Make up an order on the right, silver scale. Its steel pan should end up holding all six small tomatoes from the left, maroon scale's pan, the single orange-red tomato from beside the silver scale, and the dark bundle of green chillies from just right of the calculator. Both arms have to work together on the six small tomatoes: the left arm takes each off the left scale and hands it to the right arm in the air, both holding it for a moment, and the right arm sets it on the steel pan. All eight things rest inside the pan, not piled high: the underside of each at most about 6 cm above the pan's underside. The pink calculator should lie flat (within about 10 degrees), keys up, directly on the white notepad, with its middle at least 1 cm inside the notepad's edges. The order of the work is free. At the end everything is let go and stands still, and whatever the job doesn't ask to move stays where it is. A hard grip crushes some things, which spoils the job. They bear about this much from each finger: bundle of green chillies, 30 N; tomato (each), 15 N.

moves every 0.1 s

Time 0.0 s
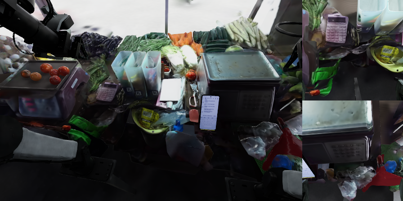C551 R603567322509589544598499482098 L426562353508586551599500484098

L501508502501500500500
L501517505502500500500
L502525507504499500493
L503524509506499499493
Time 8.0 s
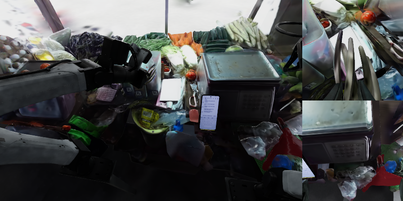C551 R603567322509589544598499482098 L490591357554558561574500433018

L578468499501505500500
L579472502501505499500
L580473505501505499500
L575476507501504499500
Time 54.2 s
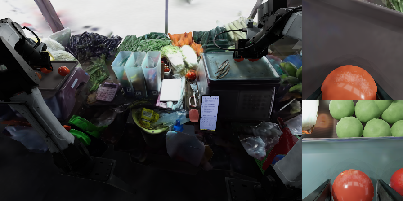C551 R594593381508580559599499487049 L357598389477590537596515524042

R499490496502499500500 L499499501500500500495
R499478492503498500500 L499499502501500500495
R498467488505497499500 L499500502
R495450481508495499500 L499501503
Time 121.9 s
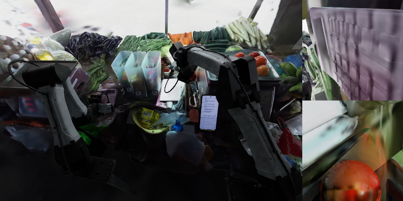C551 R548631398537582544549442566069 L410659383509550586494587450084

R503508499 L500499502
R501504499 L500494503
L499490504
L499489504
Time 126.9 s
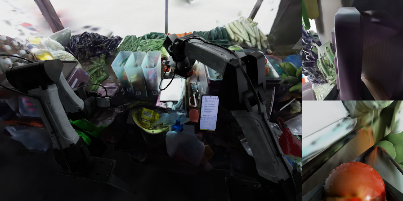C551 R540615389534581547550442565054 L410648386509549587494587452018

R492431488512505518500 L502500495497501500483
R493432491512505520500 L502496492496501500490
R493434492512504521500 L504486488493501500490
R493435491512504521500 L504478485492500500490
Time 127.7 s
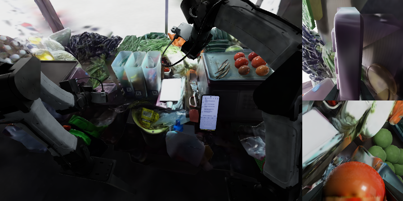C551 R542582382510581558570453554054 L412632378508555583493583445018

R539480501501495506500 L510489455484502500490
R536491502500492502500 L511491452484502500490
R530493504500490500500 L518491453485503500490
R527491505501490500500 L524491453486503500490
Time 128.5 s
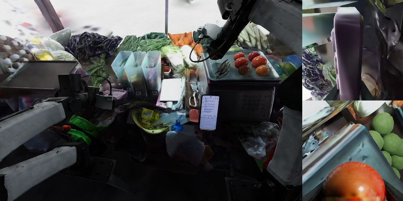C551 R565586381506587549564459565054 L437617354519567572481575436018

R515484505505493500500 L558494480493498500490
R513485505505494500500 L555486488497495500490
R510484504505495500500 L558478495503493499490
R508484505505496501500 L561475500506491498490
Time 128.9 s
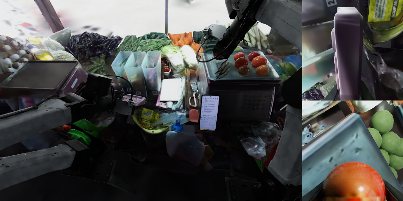C551 R570586381505588548560459569054 L460617346524572566474570433018

R505483504505497501500 L566476503509490497490
R502483504506498501500 L569476505511489496490
R500483505506498501500 L573475509515488494490
R499482505506498502500 L576473512517488492490
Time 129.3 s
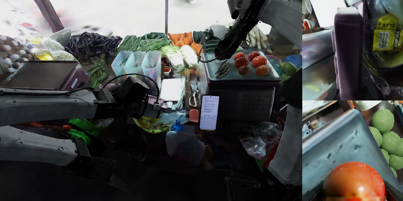C551 R571587381504588548559459570054 L485616342523570568471572437018

R499482505506499502500 L571477524518488490490
R499482505506499502500 L565482535518489489490
R500482505506500502500 L546491550516489490490
R500483505506500501500 L533496559515491491490
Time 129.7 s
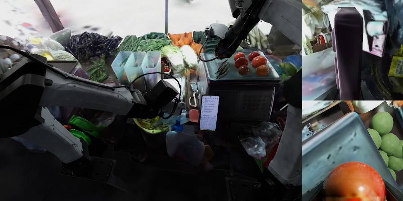C551 R571585381503587549559459570054 L504618349523561576477579443018

R500487504505500501500 L521498565513492492490
R500493504503500500500 L515499568513493493490
R500499503 L515497561512496494490
R500502503 L517496553511498494490
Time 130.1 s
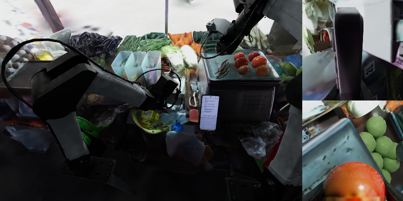C551 R571581382502585553559456568054 L506625367518556581483583447018

R500504502 L517493542510500494490
R500504501 L515491535508500495490
R500505501 L512489524507500496490
R500505501 L510488517506500496490
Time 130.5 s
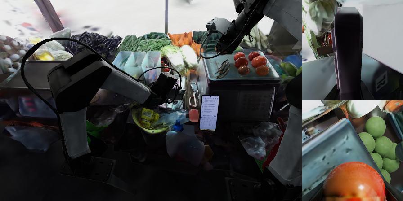C551 R571581382502585553559456568054 L508626374519552583484585450018

R500505501 L508488512505500496490
R500505501 L507490510504499497490
R500505501 L506491510504499497490
R500505501 L505491510504499498490
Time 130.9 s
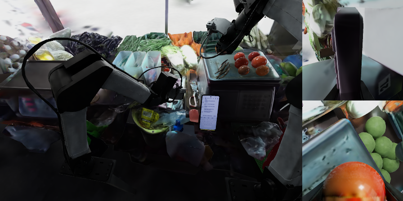C551 R571581382502585553559456568054 L510625375521551584485586451018

R500505501 L504492509504499498490
R500504501 L502493506503498499490
R500503500 L500496503
L499498501
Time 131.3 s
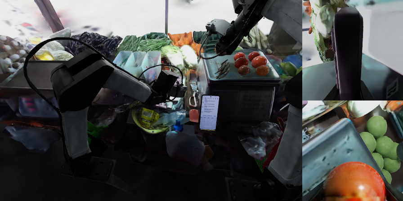C551 R571582382502585552559457568054 L511623377521548585487588453018

hold
hold
hold
hold
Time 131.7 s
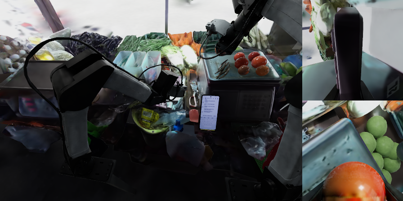C551 R571582382502585552559457568054 L510623377520548586487588454018

hold
hold
hold
hold
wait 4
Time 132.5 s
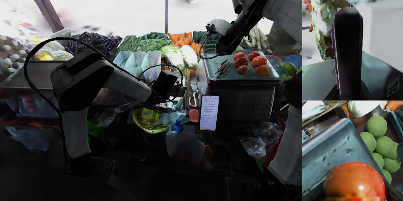C551 R571582382502585552559457568054 L510623377520548586487588454018

hold
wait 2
R500506502 L502506506
R500511504 L505511512
R500516506 L507515517
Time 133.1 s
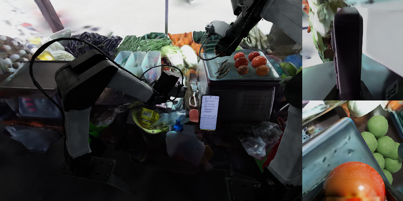C551 R571584383503586551559457569054 L511626379519549585486587453018

R501517507 L507515520
R500515509 L506511519
R500513509 L508508516
R500510508 L507507511502501498490
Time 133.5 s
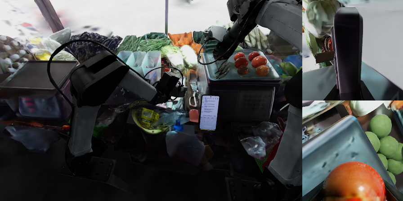C551 R571589384503586551559457569054 L513631384517550585487587452018

R501509507 L506508507
R501508505 L503506505
R501506504 L502506503
R501505503 L500505502500502500514
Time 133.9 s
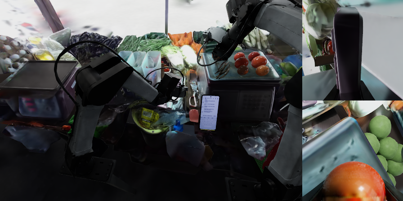C551 R571590385502585552559456568054 L514633385518548586489588453018

R501505503 L500504501500502500514
R501505502500500500513 L499504501499502500513
R501505502500500500513 L499505501
R501505501499500500508 L498509499
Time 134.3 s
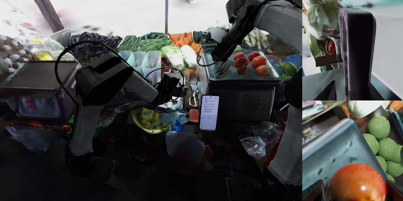C551 R571590386502585553559456568066 L514632385519547586489588454031

R501504500 L498512497498502501500
R502495495499500500505 L497517495497501502500
R501486491499500500505 L497522493497501502500
R503466479499503501511 L496526491497501502500
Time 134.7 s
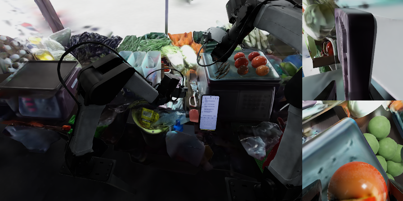C551 R571590385503585552559456568073 L514635385519548586489588454031

R505445468500505503509 L496527490497501502500
R517442451502519510506 L496527489497501502500
R529446434502532517500 L496525490497501501500
R540458421502543522500 L496521492497501501500
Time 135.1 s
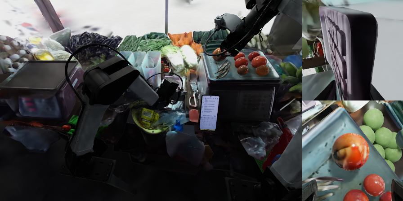C551 R575577376504584554569459560080 L513640385518549585489587453031

R544468421502549525500 L496518493497501501500
R544480422501550525500 L496513488497501501500
R545486423500551524500 L495511483
R545490425499548522500 L494510478
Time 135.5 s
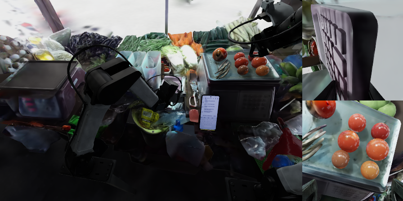C551 R592567349513584553597478512080 L512643383518550585488586451031

R544492426499545519500 L495506475
R538495432498539516500 L496496472
R532498437497534514500 L495488469
R523500448497528513500 L490476461499500499500
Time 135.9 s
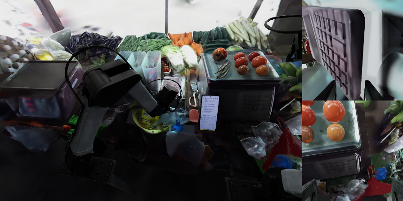C551 R608564329523586545595490471080 L511644375518552584487586450031

R517501455498523512500 L486466456499499498500
R510501465498517510500 L477459459495498495500
R505500471499513508500 L470458464491496494500
R499499481499507506500 L462463470487495493500
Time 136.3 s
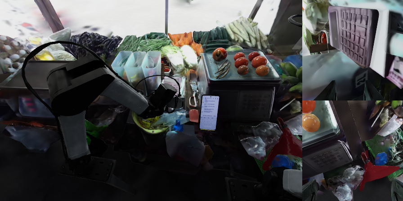C551 R614565319524589539589496454080 L507628365522551583495586449031

R495498487500504504500 L460469470484496493500
R493498491501502503500 L456476470481497493500
R493497493501501503500 L453479470479497494500
R494497493 L455482469478498495500
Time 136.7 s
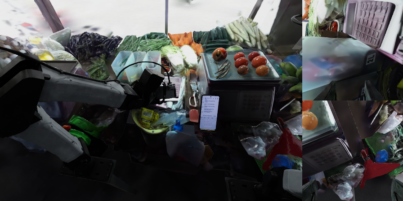C551 R614565318524589539588497452080 L496611360526556579510580440031

R494497494 L458485467478499495500
R495497495 L463491468479499497500
R497497497 L469492471480500497500
R498498498 L475493475483500497500
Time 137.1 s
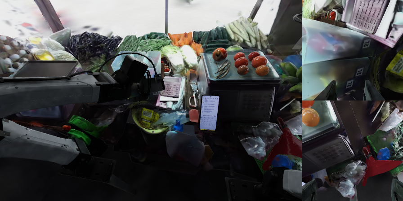C551 R613564317522590539588499452080 L486603355527563572517571431031

L479494478485501497500
L486500481489501499500
L492504485492502501500
L495507488494502501500
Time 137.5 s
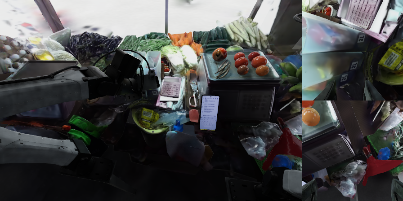C551 R612564316522590539588500452080 L482601352529569567520564426031

L496505490495502501500
L497504492496501501500
L497503493497501501500
L498501495
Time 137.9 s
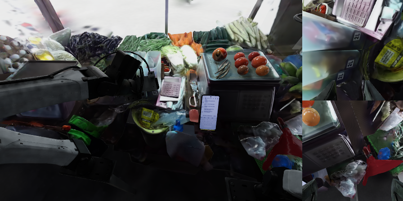C551 R612564316522590539588500452080 L481602350528571564519562424031

L499500496
L500500498
hold
hold
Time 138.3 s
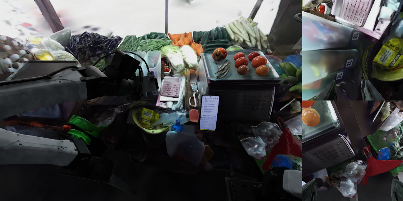C551 R612564316522590539588500452080 L481602349529571564518561423031

hold
hold
hold
hold
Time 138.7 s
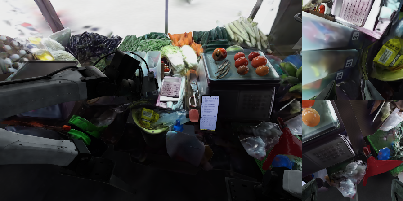C551 R612564316522590539588500452080 L481602349529572564518561423031

hold
hold
hold
hold
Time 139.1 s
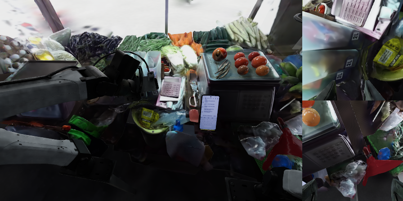C551 R612564316522590539588500452080 L481602349529572564518561423031

hold
hold
hold
hold
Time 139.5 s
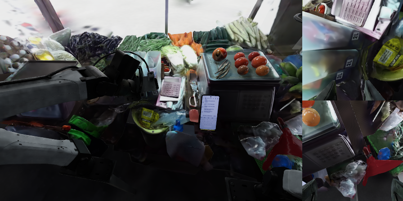C551 R612564316522590539588500452080 L481602349529572564518561423031

done
